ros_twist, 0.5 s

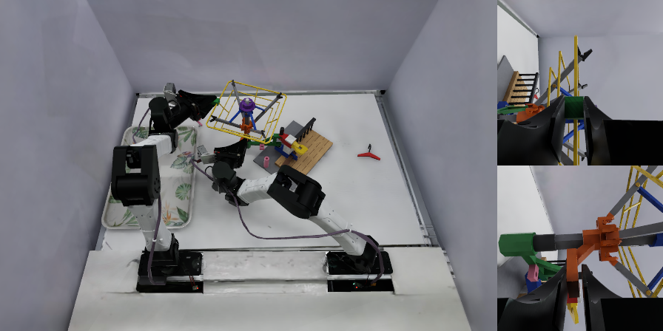R 401 72 128, 98 -19 1, -1 0 100, 14. L 499 175 249, 74 -67 1, -1 0 100, 18. Camera -173 54 959, 50 0 -87, -1 -100 0

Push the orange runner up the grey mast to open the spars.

right_twist: {linear: {x: 0.000, y: 0.000, z: 0.000}, angular: {x: 0.00, y: 0.00, z: 0.00}}
right_gripper: {position: 0.013}
left_twist: {linear: {x: 0.006, y: 0.001, z: 0.017}, angular: {x: 0.02, y: 0.06, z: -0.01}}
left_gripper: {position: 0.000}
